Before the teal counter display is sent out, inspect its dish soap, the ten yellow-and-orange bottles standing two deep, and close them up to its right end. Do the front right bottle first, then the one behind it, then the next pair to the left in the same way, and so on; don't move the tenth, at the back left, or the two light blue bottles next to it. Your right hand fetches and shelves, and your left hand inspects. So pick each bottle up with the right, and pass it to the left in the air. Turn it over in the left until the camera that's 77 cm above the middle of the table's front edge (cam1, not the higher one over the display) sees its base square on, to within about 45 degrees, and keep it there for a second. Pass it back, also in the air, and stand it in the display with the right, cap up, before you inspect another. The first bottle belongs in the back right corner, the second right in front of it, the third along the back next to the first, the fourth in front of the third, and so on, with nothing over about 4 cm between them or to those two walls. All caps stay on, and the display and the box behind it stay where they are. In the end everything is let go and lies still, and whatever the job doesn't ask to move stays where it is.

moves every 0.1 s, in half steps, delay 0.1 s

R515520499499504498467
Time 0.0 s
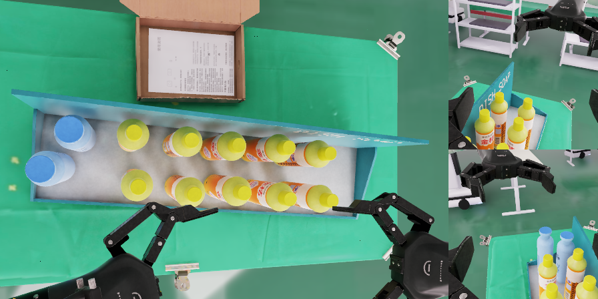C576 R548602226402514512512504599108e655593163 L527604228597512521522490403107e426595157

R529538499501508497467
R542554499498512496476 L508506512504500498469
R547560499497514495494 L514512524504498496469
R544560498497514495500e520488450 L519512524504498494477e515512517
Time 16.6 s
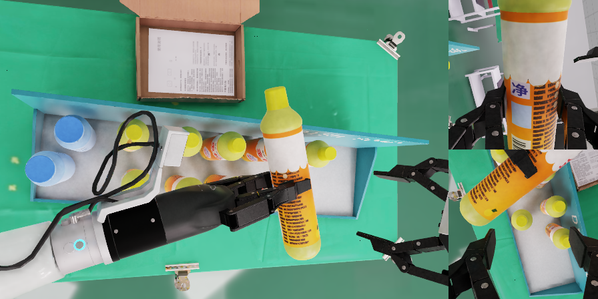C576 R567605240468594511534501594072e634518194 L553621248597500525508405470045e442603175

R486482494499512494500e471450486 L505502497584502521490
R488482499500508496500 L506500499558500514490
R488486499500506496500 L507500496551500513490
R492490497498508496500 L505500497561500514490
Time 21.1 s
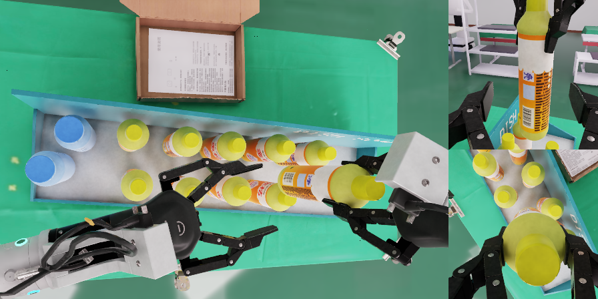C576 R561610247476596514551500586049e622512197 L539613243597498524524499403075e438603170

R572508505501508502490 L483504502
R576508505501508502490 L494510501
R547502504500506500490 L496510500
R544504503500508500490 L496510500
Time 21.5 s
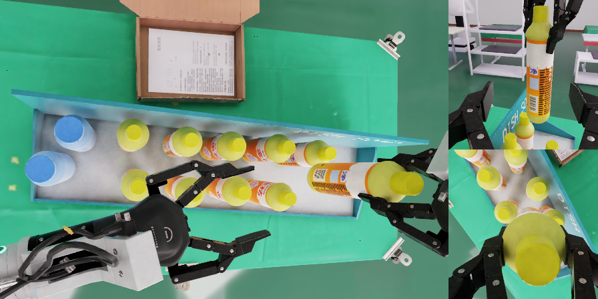C576 R575612247477596515555500583049e632514193 L536611243597499524524499403075e435601169

R557508503501508502490 L496510502
R576514505500508500490 L498510501
R546508502500506500490e524502481 L498506501e491490500
R541512502501508502490e524502481 Le491488500
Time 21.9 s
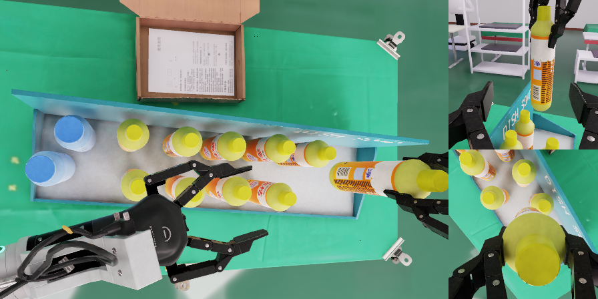C576 R586614248478596516559500581049e638516190 L536612242597500524524499403075e435600169

R552514505501508502490 L496496504
R572520506501510502490
R544514503500506500490
R539522503500508500490
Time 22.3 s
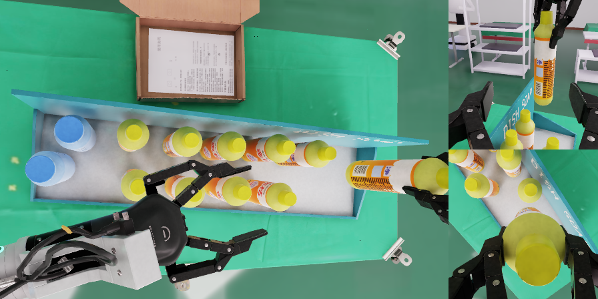C576 R597617248479596517563500578049e644519186 L536612243597500524524499403075e434599169

R545534505501508502490
R563544505501510502490
R538526501499508503490
R532530502498508501490
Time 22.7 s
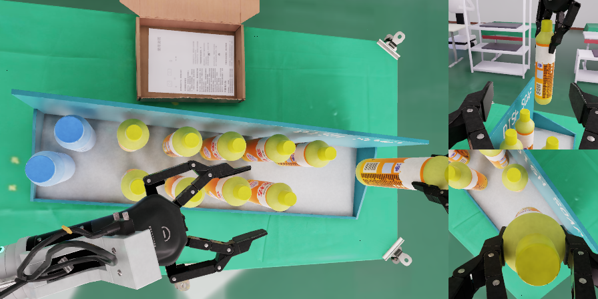C576 R606624249479596519567500575049e649523183 L536612243597500524524499403075e434599169

R537544506500510500490
R551556504500512500490
R530534501501508502490
R525538501501508502490
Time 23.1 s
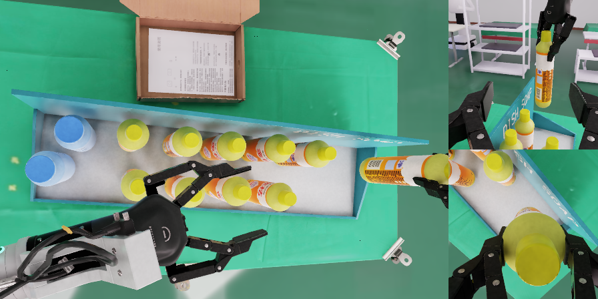C576 R614632250480596520571500570049e652528182 L536612243597500524524499403075e434599169

R527552505501508502490
R540566500498512501490
R523540497498508501490
R518542500500506500490 Le495490503
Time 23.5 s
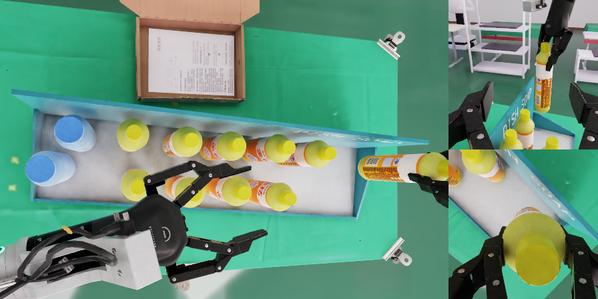C576 R620641251481596522575500566049e656533180 L536612243597500524524499403075e434599169

R521556505500508500490 Le495490503
R528572497500512500490 L497498504
R518544496498508501490
R512544496498506501490 L501504497
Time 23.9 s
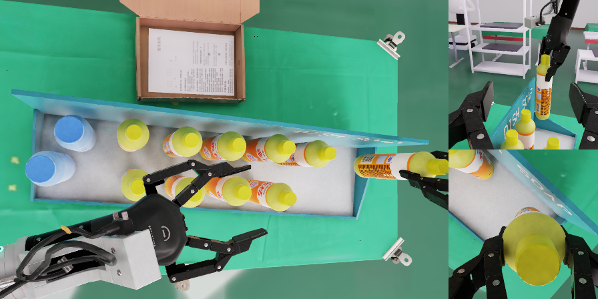C576 R624652251482596523579500561049e657537180 L536612243597500525525499403075e433598169

R513558503501508502490
R514572497500508500490
R514572493500506500490
R507562496500504500490
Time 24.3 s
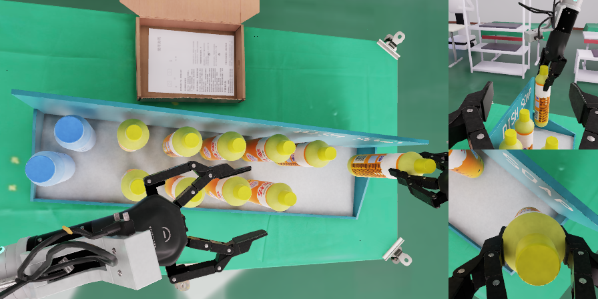C576 R627663252483595525582500557049e658542180 L536612243597500524524499403075e433598169

R504550496
R505540497
R502522499
R497518499
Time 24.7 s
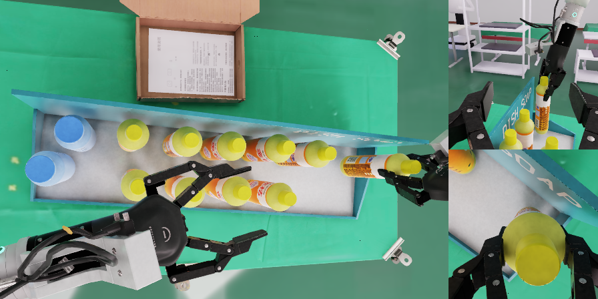C576 R629672251484596525583500556049e658546181 L536612243597500524524499403075e433598169

R495518503
R496518502
R498516501
R496514502
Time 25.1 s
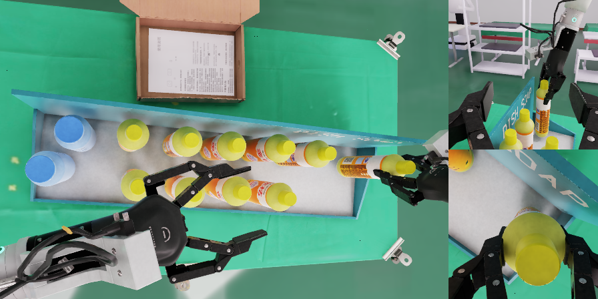C576 R629676251484596525583500556049e658548182 L536612243597500524524499403075e433598169

R496514502
R495514503
R496510502 Le495490503
R496504502e502512499 Le495490503
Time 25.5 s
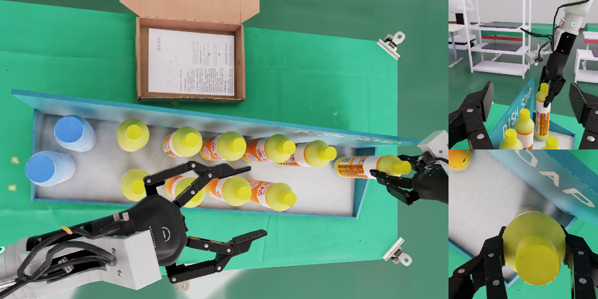C576 R629679251484596525583500556049e657550183 L536613242597500524524499403075e433598169

R496502502 L499496503
R499504498
L503502496
R501502497
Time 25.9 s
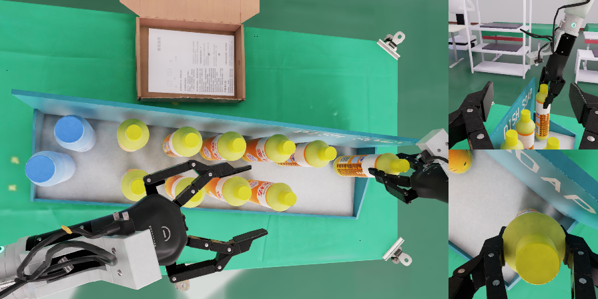C576 R628679252483595525583500556049e657551182 L536612243597500524524499403075e432597170

R501502497
hold
hold
hold
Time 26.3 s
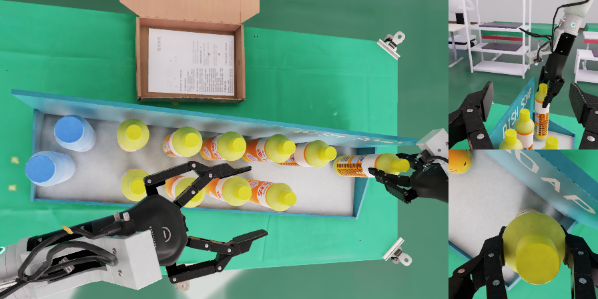C576 R628679252483595525583500556049e658551182 L536612243597500524524499403075e432597169

R501500497500502500518
R501500497500502500518
R501496497500500500514
R501490502
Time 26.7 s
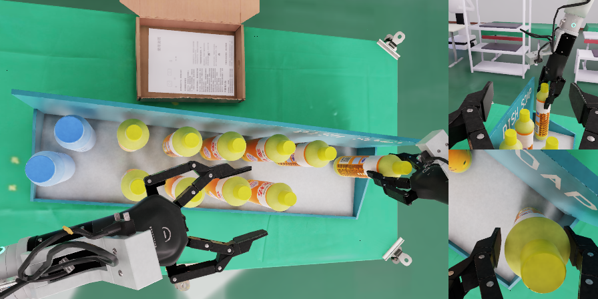C576 R628679251484595525583500555063e658550182 L536612243597500524524499403075e432597169

R502470499
R502452495
R500424500507490505500
R496404502514482511500
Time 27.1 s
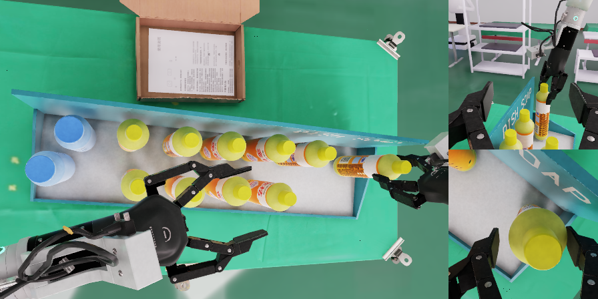C576 R628673250482595525582500558065e659548179 L536612243597500524524499403075e432597169

R485414505521482516500
R475436504523480520500
R467460492523482524500
R464476487521488525500
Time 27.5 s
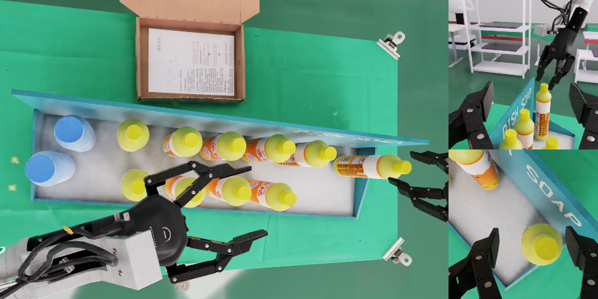C576 R623657251466588534569499572065e666548166 L536612243597500524524499403075e432597169

R460494478521494528500
R454502478521496530500
R460522473520504530510
R465534475518512531510
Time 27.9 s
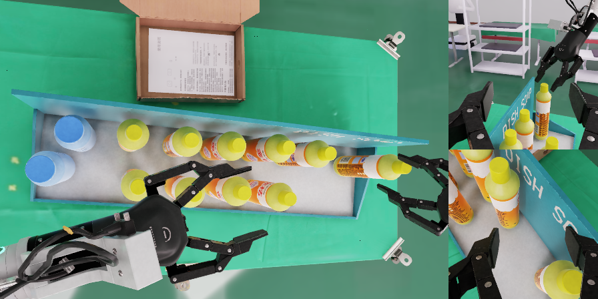C576 R612653249447571546562496578066e669554155 L536612243597500524524499403075e432597169

R471548472515520530507
R471556472515524530500
R472566471517530530500e493580490
R470572470518536531500e485608487
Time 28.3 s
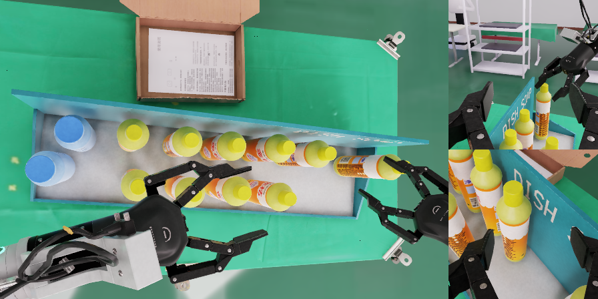C576 R604656248439553560568495573074e669561151 L536612243597500524524499403075e432597169

R475580468516540528500e478624478
R479578466512542523500e471628468
R482566464504532518500e471602468
R471548465500520518500
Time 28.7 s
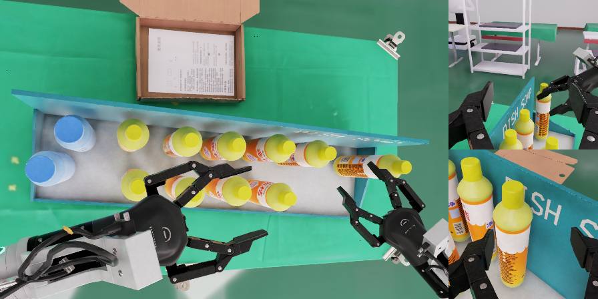C576 R600665246448535578582495557074e666579148 L536612243597500524524499403075e432597169

R477520489505516511500
R476516492504514509500
R478512491504510509500
R481510494504510507500
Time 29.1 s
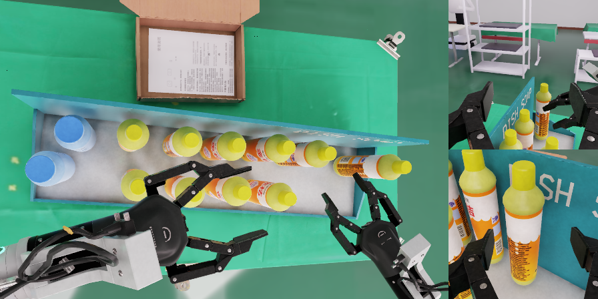C576 R597670243455529585588498547074e661591143 L536612243597500524524499403075e432597169

R482510495505510506500
R479508495506510508500
R484508495503508505500
R487502497500504504500
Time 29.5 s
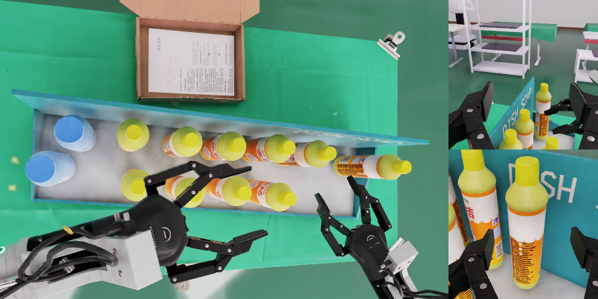C576 R595672242460524589591498541074e656599140 L536612243597500524524499403075e432597169

R494498501
R496496502
R496496502
R496496502
hold
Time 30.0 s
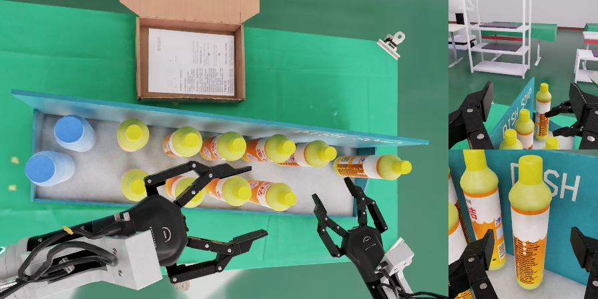C576 R594673242461524589592499540074e655601140 L536612243597500524524499403075e432597169

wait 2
R490516525
R481532547
R480520541
R475512544
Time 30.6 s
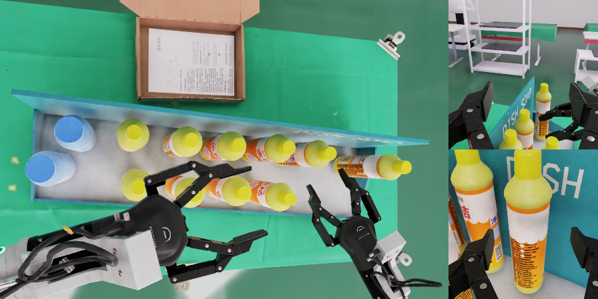C576 R593676247461524589592500540074e652604143 L536612243597500524524499403075e432597169

R472518556
R477510547
R478502542
R479506544
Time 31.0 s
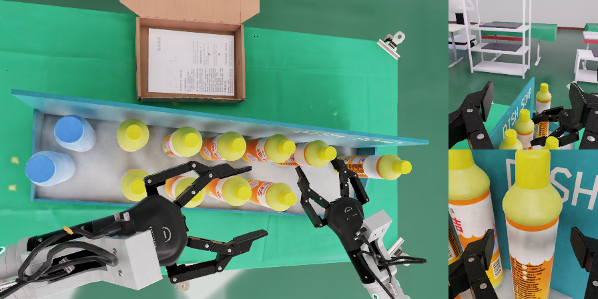C576 R588679256461524589592500540074e648607147 L536612243597500524524499403075e432597169

R483502533
R491498518
R498502505500500500460
R499500503500500500460
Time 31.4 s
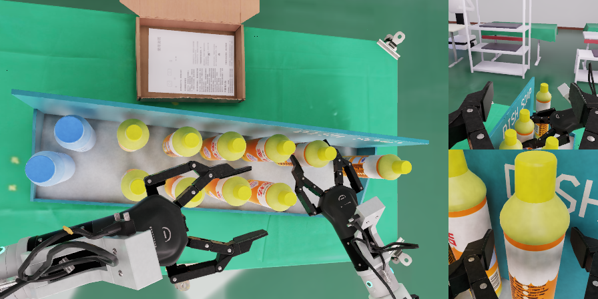C576 R586680261461524589592500540069e646609150 L536612243597500524524499403075e432597169

R498500501500500500469
R498500501500500500484
R497500499500500500485
R497500499500500500486
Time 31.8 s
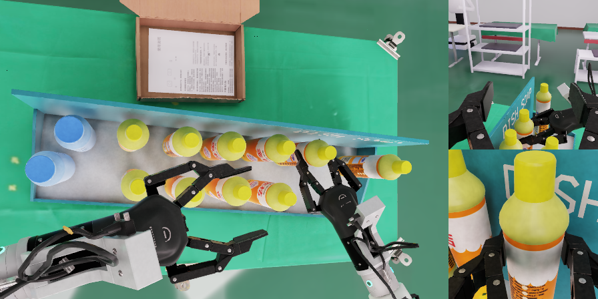C576 R586680261461524589592500540048e646609150 L536612243597500524524499403075e432597169

R500500500500500500486
R500476500
R499450498
R504416496504496503490
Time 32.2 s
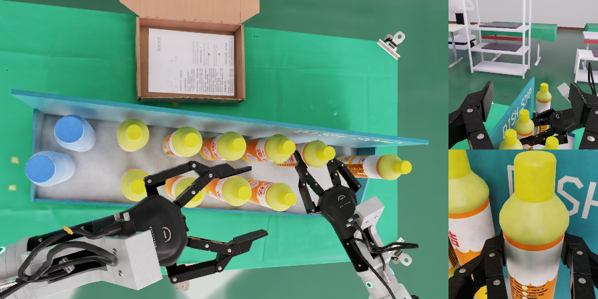C576 R585678261461525589592500540047e648607150 L536612243597500524524499403075e432597169

R511400495505492502490
R512414479509478500490
R509426469510468502490e543436510
R497422468510462497490
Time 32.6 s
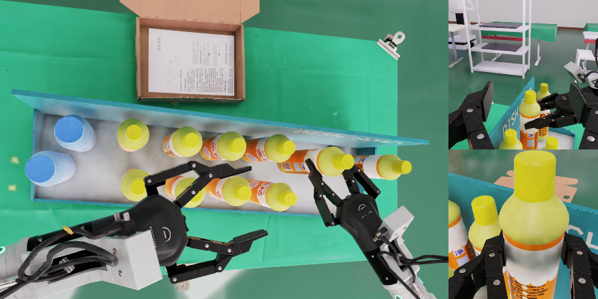C576 R584663256450522584586503551047e657595150 L536612243597500524524499403075e432597169

R481402471510462497490
R459392485511464499490
R444394495510466502490
R420404497511470504490
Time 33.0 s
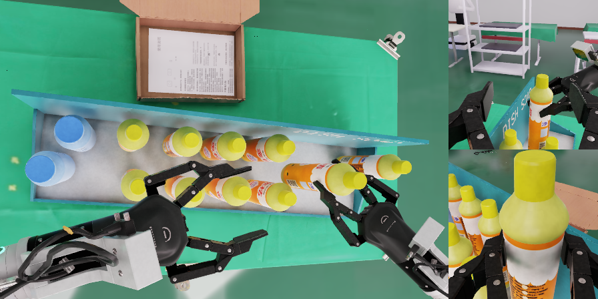C576 R577648249429520568570503572047e663582154 L536612243597500524524499403075e432597169

R410414502513474504490
R408410503508472507490
R413404505506468504490
R429390528509466500490
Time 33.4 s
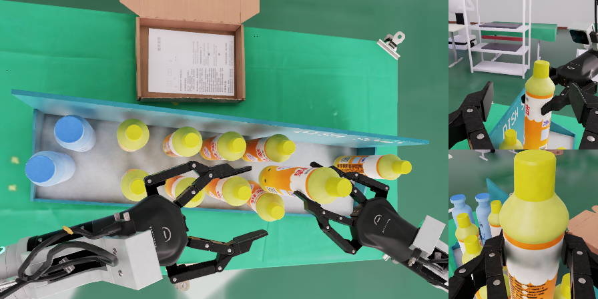C576 R560635247416516552553503585047e663577163 L536612243597500524524499403075e432597169

R438386546506466499490
R441406556509468500490
R436428552512470501490
R438454542508472503490e420518600
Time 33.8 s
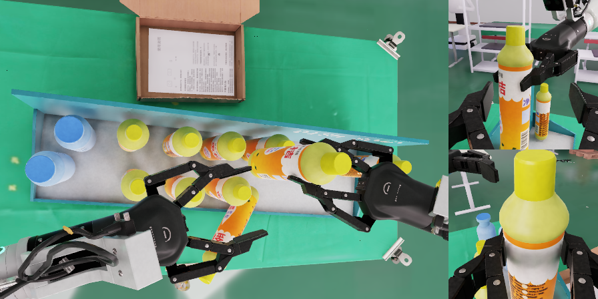C576 R550620256407517533534502594047e657571179 L536612243597500524524499403075e432597169

R432464538504480504490e419524585
R426476539502486504490
R427482537502488504490
R450482525504492503490
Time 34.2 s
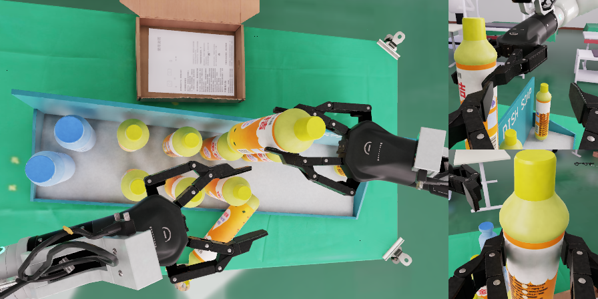C576 R539617265404517523523501597047e642575195 L536612243597500524524499403075e432597169

R465492506501494497490
R479504502499494494490
R508488485500498496490e531476487
R529468459501500497490
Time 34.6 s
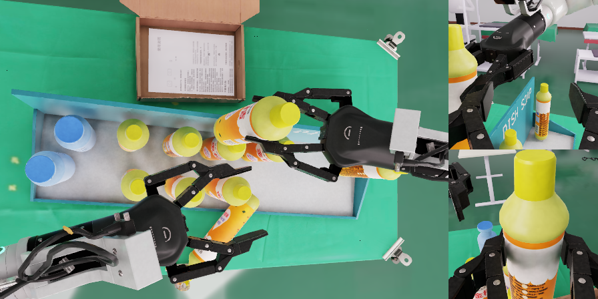C576 R534618266404521519520500598047e636574200 L536612243597500524524499403075e432597169

R551460450502504499490
R547472486502508499490
R533478481502506499490
R523474471502504499490
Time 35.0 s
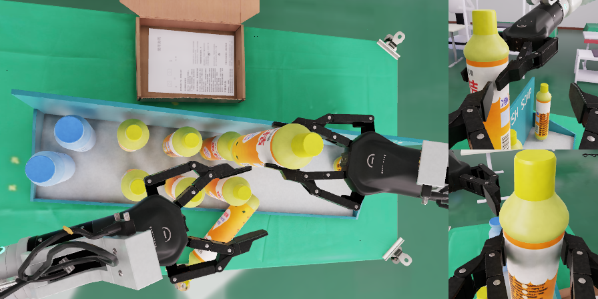C576 R540614258405522520521500598047e648568191 L536612243597500524524499403075e432597169

R524472463500504500490
R525476479500506500490
R514482488
R509484491
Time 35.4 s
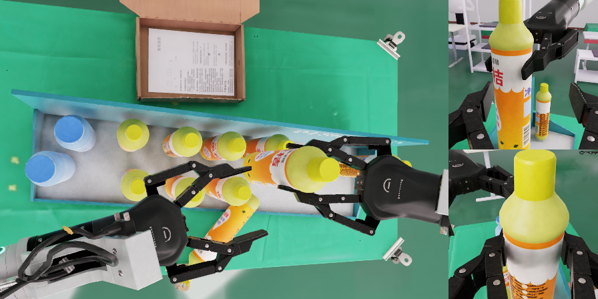C576 R543612252405523522523500597047e656564184 L536612243597500524524499403075e432597169

R506484486500502500490
R506482486
R506482490503504501490
R507484492
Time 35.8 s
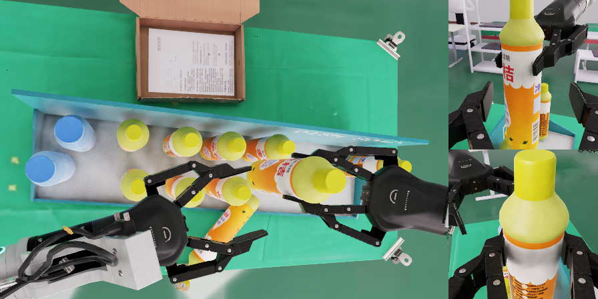C576 R544611249406524523524500597047e658562180 L536612243597500524524499403075e432597169

R505484488
R506486490500502500490
R504486494
R502486499
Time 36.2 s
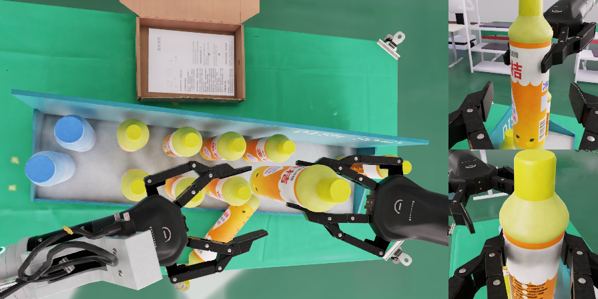C576 R545610246406525524525500597047e660561177 L536612243597500524524499403075e432597169

R501490502
R500490500
R500490500
R500492500
R500492500
